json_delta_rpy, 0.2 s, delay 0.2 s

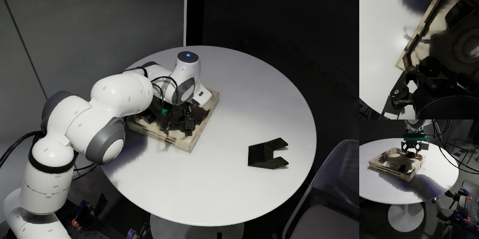R 646 -90 54, -1 -1 -100, 77 63 -1, 73. Camera -121 -517 1220, 52 31 -80, 52 -86 0

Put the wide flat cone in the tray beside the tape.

{"arm": {"position": {"x": 0.2, "y": 2.4, "z": -8.9}, "rotation": {"roll": 0.2, "pitch": -0.1, "yaw": -0.3}, "grip": 0.39}}
